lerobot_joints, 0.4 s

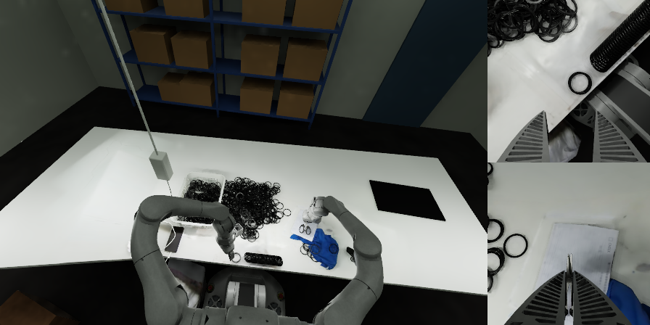R joints 20 -48 -114 -66 139 -43 -37, 634 -339 68, 27 -4 -96, -20 -98 -1, 9. L joints -43 38 131 -117 -139 51 36, 365 132 111, 0 0 -100, -70 -71 0, 76. Camera -51 35 1280, 68 5 -73, 10 -99 3
{"right_j1.pos": 20.3, "right_j2.pos": -47.8, "right_j3.pos": -114.3, "right_j4.pos": -66.4, "right_j5.pos": 139.3, "right_j6.pos": -43.4, "right_j7.pos": -36.6, "right_grip.pos": 7, "left_j1.pos": -43.2, "left_j2.pos": 38.5, "left_j3.pos": 130.8, "left_j4.pos": -117.4, "left_j5.pos": -138.8, "left_j6.pos": 50.7, "left_j7.pos": 36.0, "left_grip.pos": 63}

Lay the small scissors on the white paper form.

{"right_j1.pos": 18.6, "right_j2.pos": -45.8, "right_j3.pos": -114.3, "right_j4.pos": -62.6, "right_j5.pos": 138.1, "right_j6.pos": -43.3, "right_j7.pos": -34.3, "right_grip.pos": 2, "left_j1.pos": -43.2, "left_j2.pos": 38.5, "left_j3.pos": 130.8, "left_j4.pos": -117.4, "left_j5.pos": -138.8, "left_j6.pos": 50.7, "left_j7.pos": 36.0, "left_grip.pos": 63}
